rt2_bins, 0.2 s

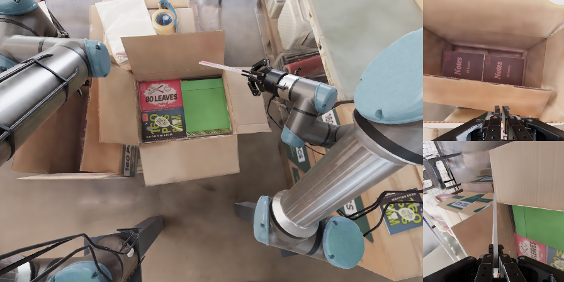R 567 -208 480, 67 47 -58, -73 25 -63, 6. L 586 357 473, -2 0 -100, 100 1 -2, 7. Camera 168 46 1150, 23 -13 -97, -15 -98 10

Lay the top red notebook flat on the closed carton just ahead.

0 123 82 134 127 126 108 255 128 128 128 128 128 128 255
